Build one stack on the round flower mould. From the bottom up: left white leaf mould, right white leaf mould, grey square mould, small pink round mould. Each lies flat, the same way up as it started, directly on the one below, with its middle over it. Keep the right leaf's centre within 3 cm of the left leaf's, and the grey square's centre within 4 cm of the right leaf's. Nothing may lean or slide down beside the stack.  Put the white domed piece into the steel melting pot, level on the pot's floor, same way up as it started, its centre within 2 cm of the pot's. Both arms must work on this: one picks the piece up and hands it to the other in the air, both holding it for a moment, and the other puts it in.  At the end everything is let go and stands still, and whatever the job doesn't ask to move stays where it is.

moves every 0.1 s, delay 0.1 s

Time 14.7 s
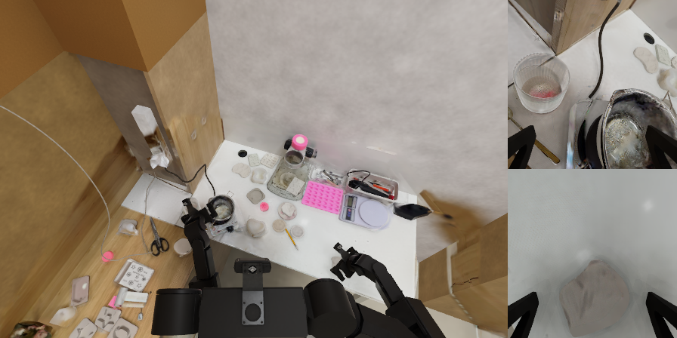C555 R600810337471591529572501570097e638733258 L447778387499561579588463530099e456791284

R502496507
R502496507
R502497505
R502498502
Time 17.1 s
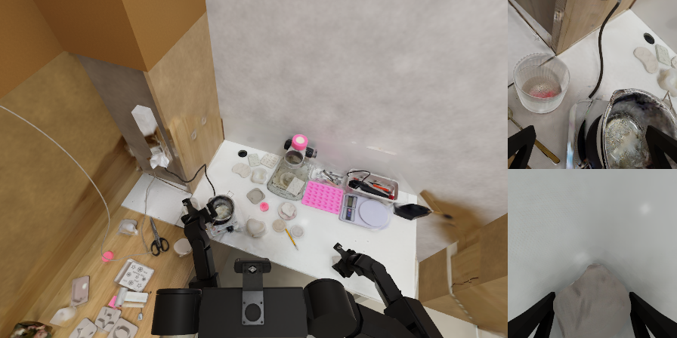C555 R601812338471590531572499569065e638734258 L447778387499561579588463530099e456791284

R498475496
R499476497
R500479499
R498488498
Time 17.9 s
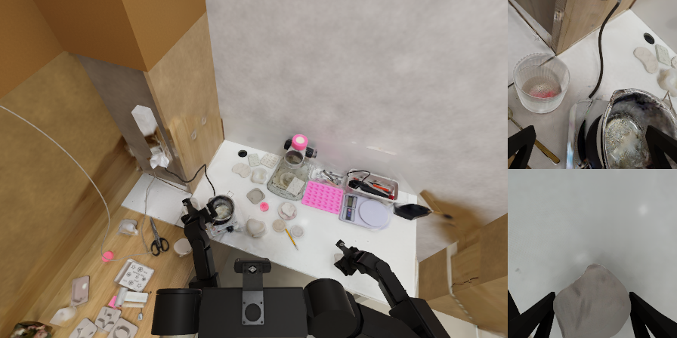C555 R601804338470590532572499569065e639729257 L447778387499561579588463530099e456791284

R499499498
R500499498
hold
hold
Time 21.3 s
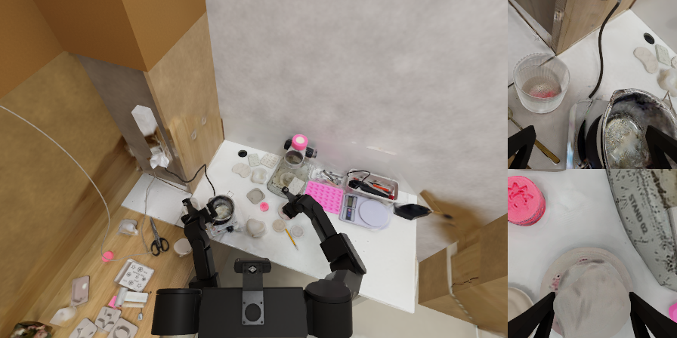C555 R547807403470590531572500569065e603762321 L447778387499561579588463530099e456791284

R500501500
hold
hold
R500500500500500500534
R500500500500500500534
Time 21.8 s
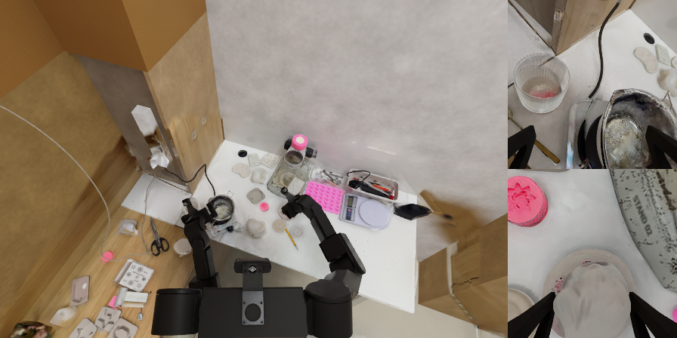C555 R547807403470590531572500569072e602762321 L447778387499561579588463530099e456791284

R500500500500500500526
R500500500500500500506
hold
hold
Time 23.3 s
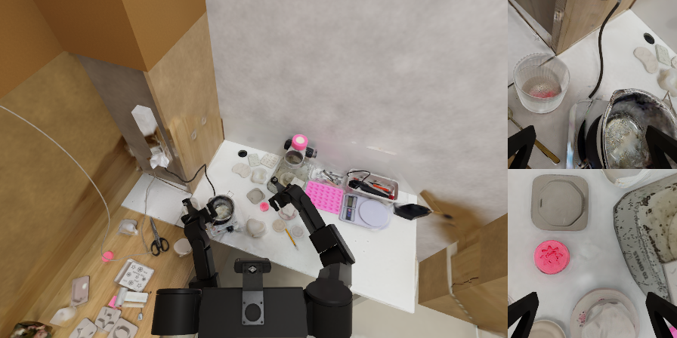C555 R528796412472590533575500566097e589760333 L447778387499561579588463530099e456791284

R451508530499504500500
R451509528499504500500
R465516521499503500500
R480524513
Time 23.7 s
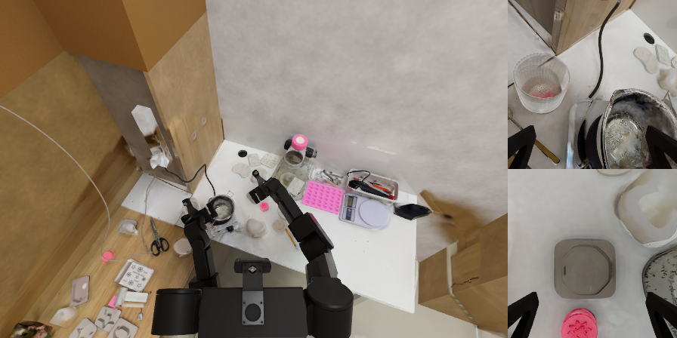C555 R508799423471589535578500563097e572757343 L447778387499561579588463530099e456791284

R499528505498502498500
R507525502498502498500
R506512502
R504504500
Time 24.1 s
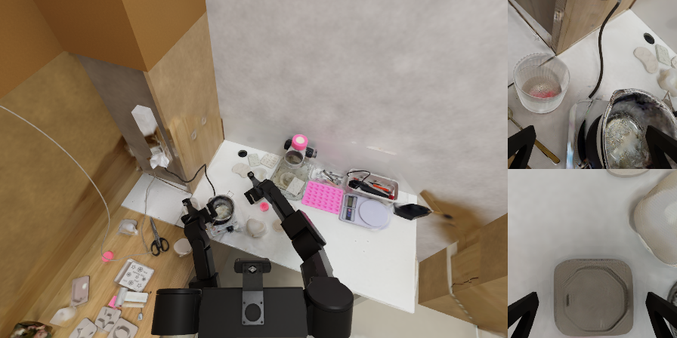C555 R508809424474590534579500561097e567756345 L447778387499561579588463530099e456791284

hold
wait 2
R500502501
R500506501
R500509500
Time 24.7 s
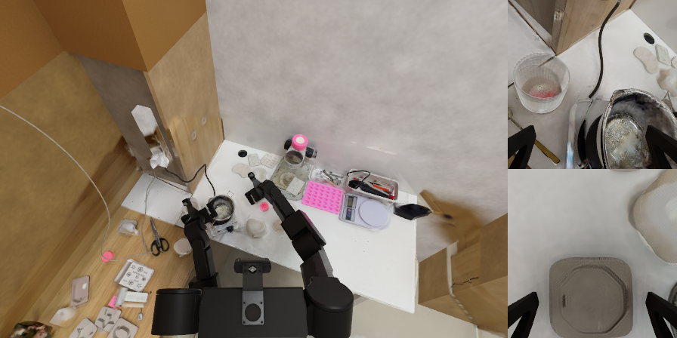C555 R508809424473590534579500561097e566756345 L447778387499561579588463530099e456791284

R498509499
R497508498
R497507498
R498507499
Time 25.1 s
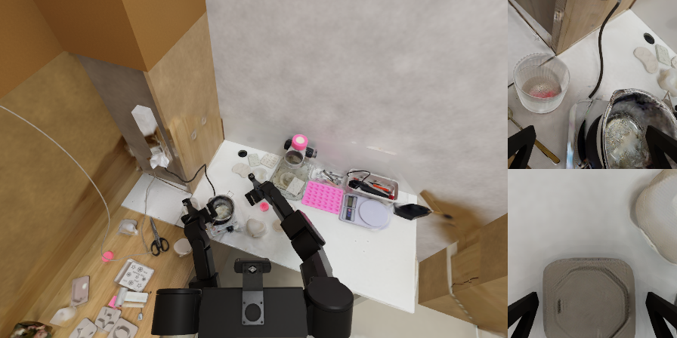C555 R508812425474590534579500561097e566756345 L447778387499561579588463530099e456791284

R499507499
R498505498499500500467
R499505498499500499467
R501505499499501499480
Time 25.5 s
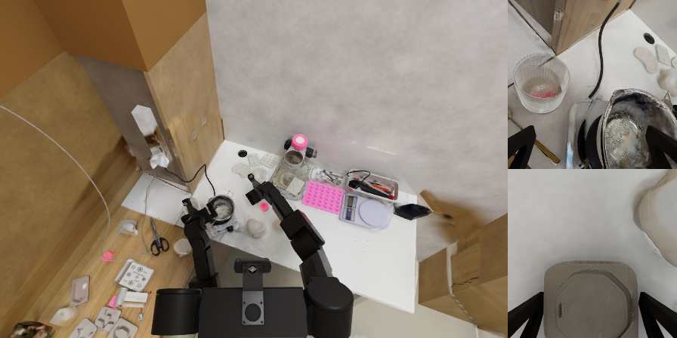C555 R507812425473590535578500562080e565756345 L447778387499561579588463530099e456791284

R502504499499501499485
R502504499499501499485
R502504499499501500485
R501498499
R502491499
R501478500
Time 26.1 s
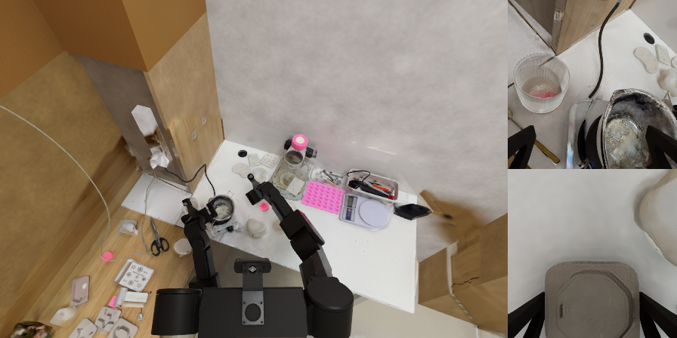C555 R507812424475591533579500561079e565756345 L447778387499561579588463530099e456791284

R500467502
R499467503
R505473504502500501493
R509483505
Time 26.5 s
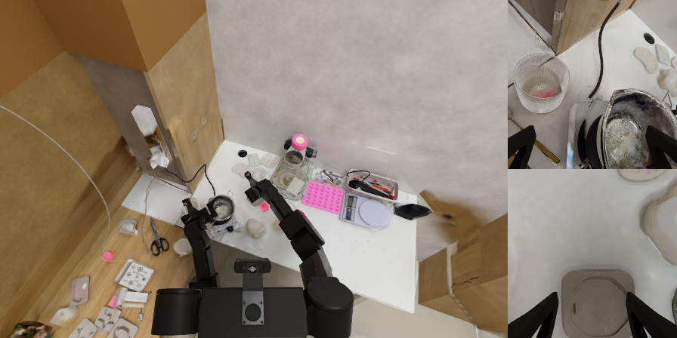C555 R504805422474591532578500563061e565756345 L447778387499561579588463530099e456791284

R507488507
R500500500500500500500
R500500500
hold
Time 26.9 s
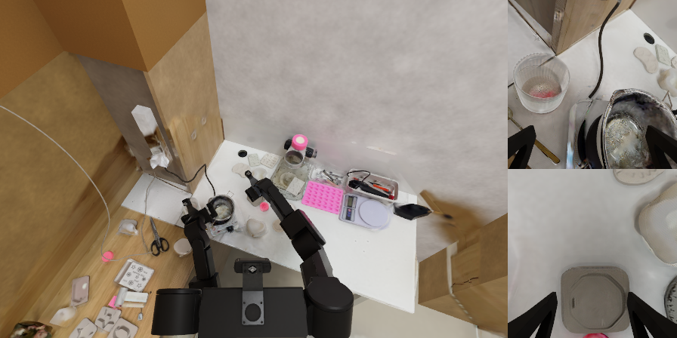C555 R505803423475591532577499563063e566756345 L447778387499561579588463530099e456791284

R504498502
R506498500501503501520
R509498498501505501520
R506504494501504502528
R510515492501505502519
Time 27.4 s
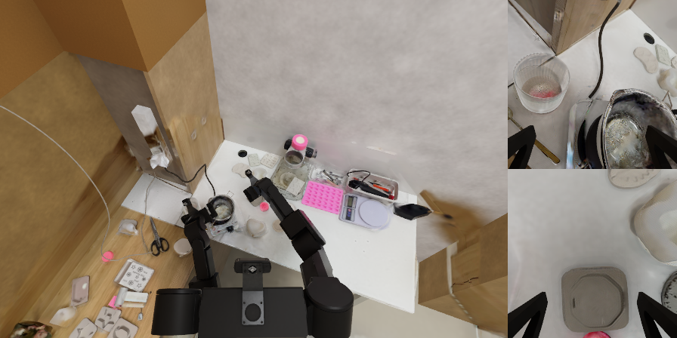C555 R504801422475590534580499560089e566757344 L447778387499561579588463530099e456791284

R513521494500504500510
R510518496
R506508500
R505505500
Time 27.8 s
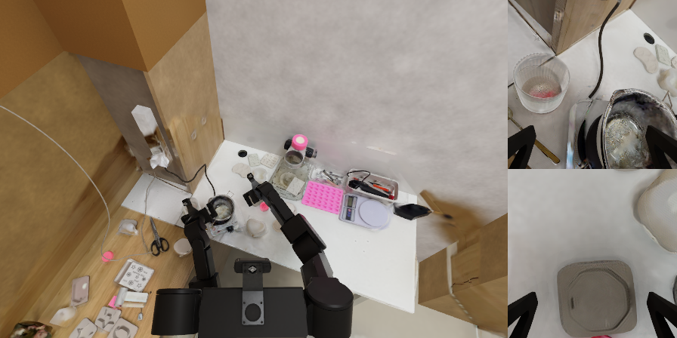C555 R506807421475590536582500557099e567759342 L447778387499561579588463530099e456791284

R504503500
R504503500
R503501500
R503501500
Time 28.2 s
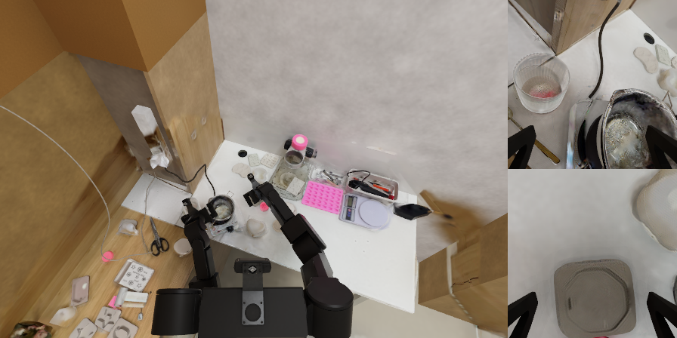C555 R507807421476590536582500557099e567759342 L447778387499561579588463530099e456791284

R503501500
R503501499
R503501500
R503501500
R502501499
R502501499
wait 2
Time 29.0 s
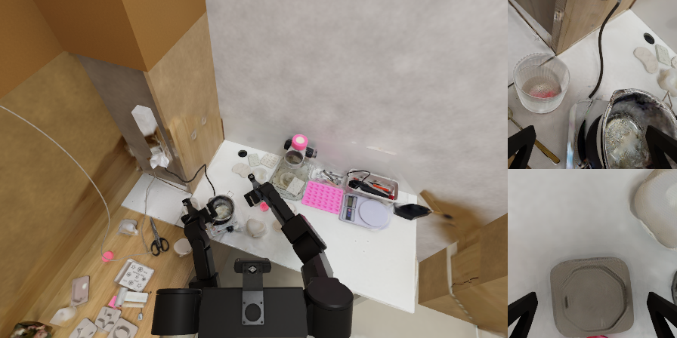C555 R508808421476590535582499557099e568760342 L447778387499561579588463530099e456791284

hold
hold
R499502500
R499505500
R500509499
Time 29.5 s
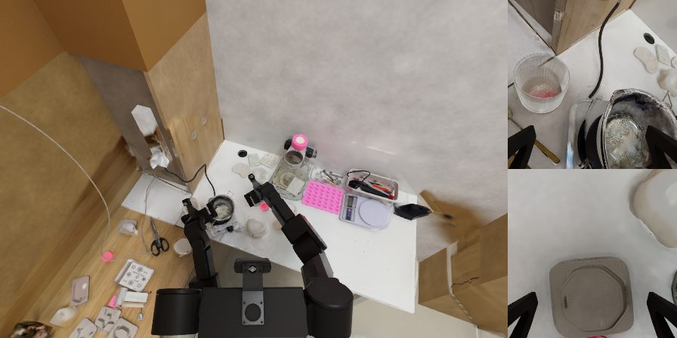C555 R508808421475590536582499557099e568760342 L447778387499561579588463530099e456791284

R500509498
R499510497
R498509498
R498509498
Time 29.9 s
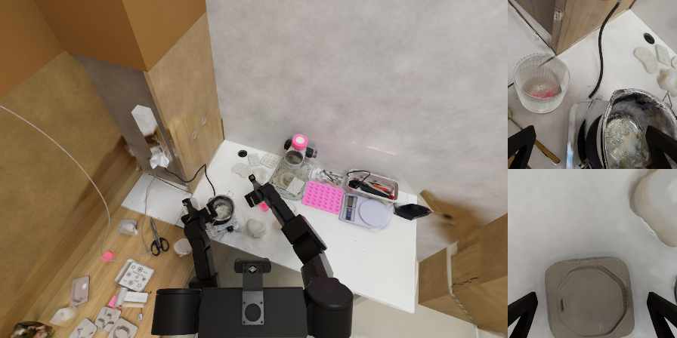C555 R508810421475590536582499557099e568760342 L447778387499561579588463530099e456791284

R497510498
R496510498
R496510497
R496510497
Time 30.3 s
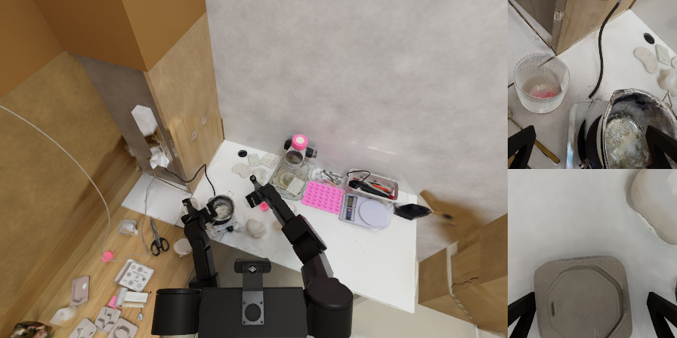C555 R510812422476590537583499556099e568760342 L447778387499561579588463530099e456791284

R496510497
R497510497498500500466
R500500500500500500466
R500500500500500500479
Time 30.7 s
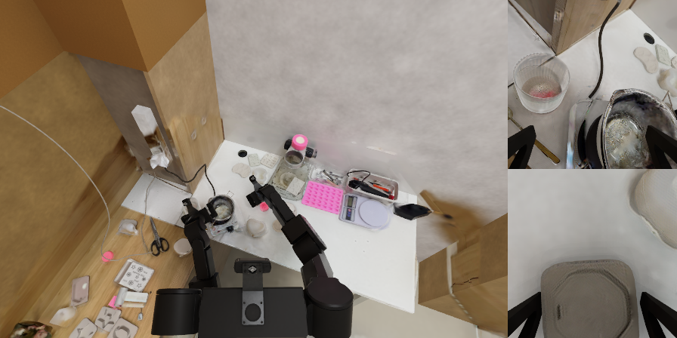C555 R508812422474589537582500557080e567760342 L447778387499561579588463530099e456791284

R497500500500499500486
R498501499500500500486
R498500499500500500486
R498500499
R498501499
R498501499
R498501499
R497497501
R496493504
R495480504
R497469503
R495466505
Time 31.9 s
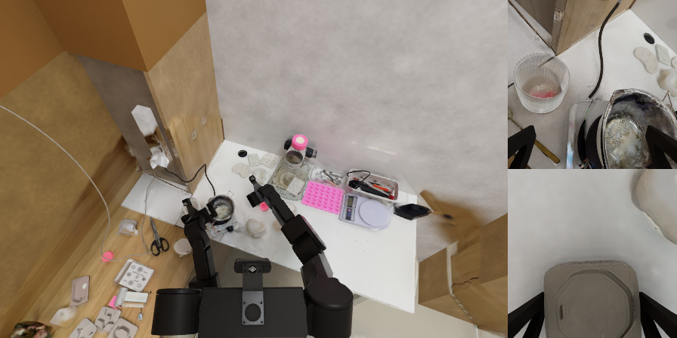C555 R508811421476591535582500557080e567760342 L447778387499561579588463530099e456791284

R496466507503499502490
R502476509503500501490
R503484509503500501490
R503490507
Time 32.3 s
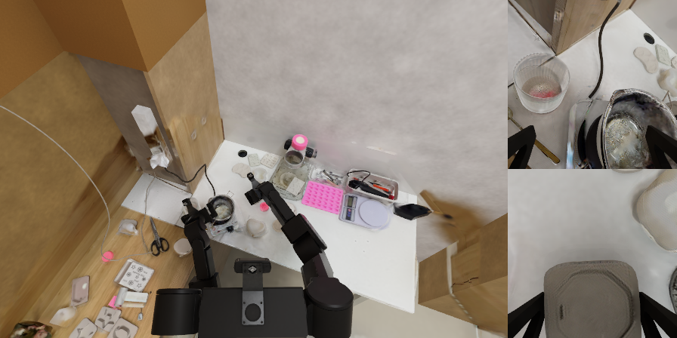C555 R507804420475590535581500558080e568759342 L447778387499561579588463530099e456791284

R502491506
R502491506
R502491506
R502491506
R500494504
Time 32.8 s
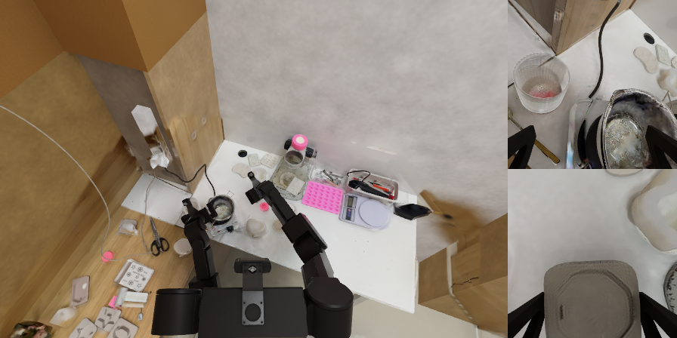C555 R507802422475590536581499558080e568759343 L447778387499561579588463530099e456791284

R499497501
R499500500
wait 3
R507500496
R514499493
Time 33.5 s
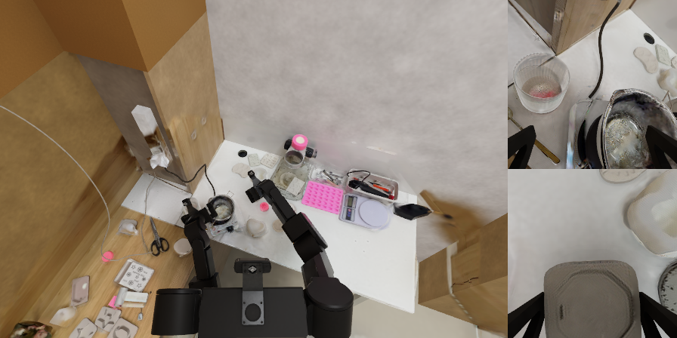C555 R507801422474590536581499558080e571759342 L447778387499561579588463530099e456791284

R530498485
R541501478
R551505470
R553502468
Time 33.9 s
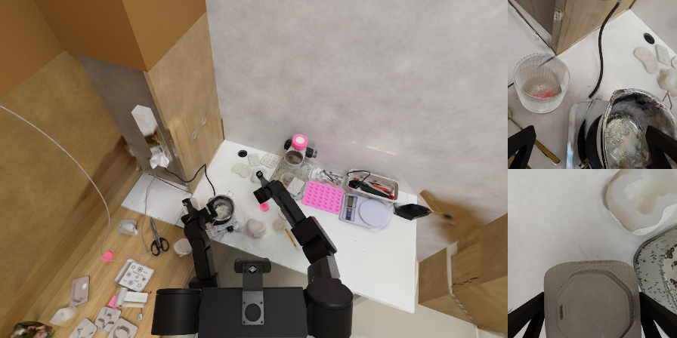C555 R522799416475590537582499558080e582761336 L447778387499561579588463530099e456791284

R553496470
R552495470
R540505475
R530515480
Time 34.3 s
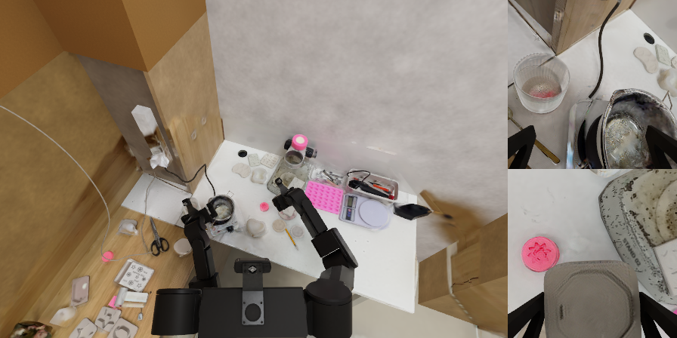C555 R544797407475589538582498558080e598762325 L447778387499561579588463530099e456791284

R512521486
R501521491
R499518495
R499518495
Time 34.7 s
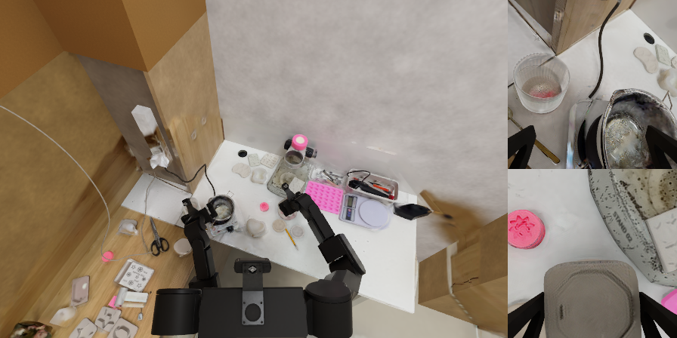C555 R547801405473588538582499558080e602763321 L447778387499561579588463530099e456791284

R499515494
R499513494
R498510494
R498510494
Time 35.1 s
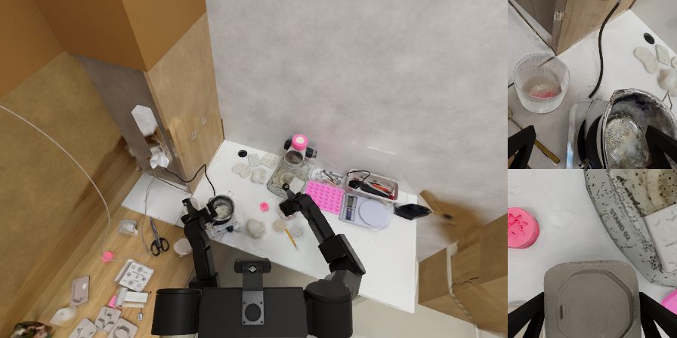C555 R547803405474589538582499558080e602763320 L447778387499561579588463530099e456791284

R498510494
R498510494
R499507495
R499503498
R498502499
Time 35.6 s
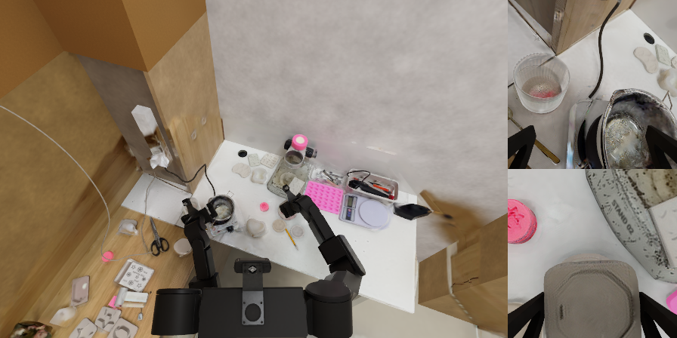C555 R548805404474589537582500557080e602763320 L447778387499561579588463530099e456791284

R499501500
R498501499
R498501499
R498501499
R498500500
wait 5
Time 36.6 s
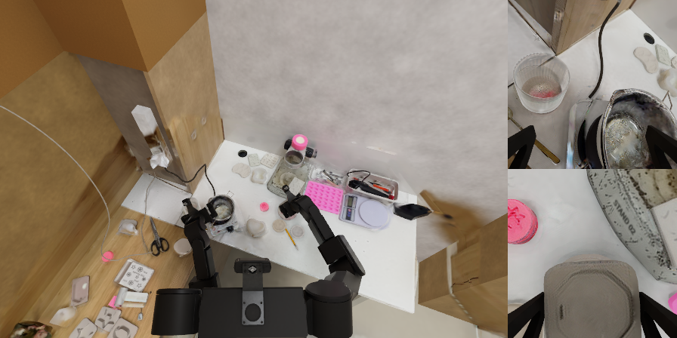C555 R547805404474589537582500557080e602764320 L447778387499561579588463530099e456791284

R500500500500500500521
R500500500500501500521
R500500500500500500516
hold
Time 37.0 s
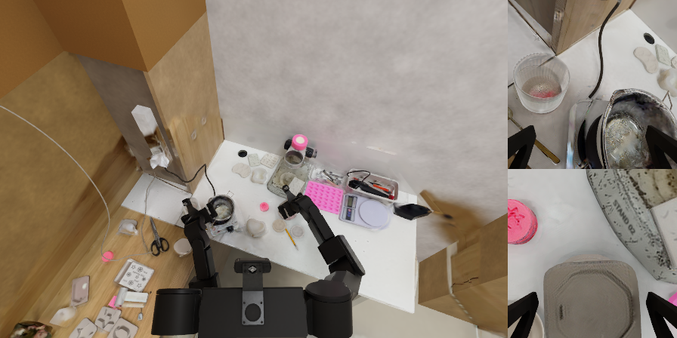C555 R547805404474589537582500557099e602764320 L447778387499561579588463530099e456791284

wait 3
R500495500
R501489500
R501479501
R501469503
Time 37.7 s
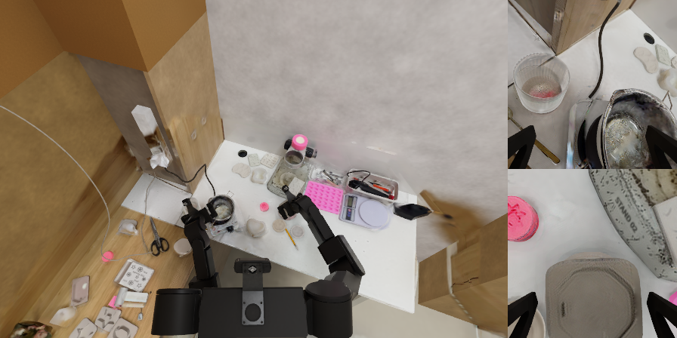C555 R547804403475590535582500558099e602763320 L447778387499561579588463530099e456791284

R490468506502494500500
R480468509502488499500
R468478515501481497489
R455494513499475497489e482475542
